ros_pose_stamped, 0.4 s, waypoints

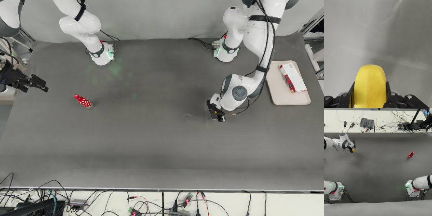R 543 -159 74, -1 0 -100, -97 -24 1, 46. Camera 836 -481 1043, -34 -4 -94, -1 100 -4
pose: {position: {x: 0.5433, y: -0.1588, z: 0.0744}, orientation: {x: 0.787, y: -0.617, z: -0.002, w: 0.004}}
gripper: {position: 0.0462}

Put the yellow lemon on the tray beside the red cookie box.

pose: {position: {x: 0.4699, y: -0.0253, z: 0.0742}, orientation: {x: 0.881, y: -0.472, z: 0.001, w: 0.002}}
gripper: {position: 0.0251}
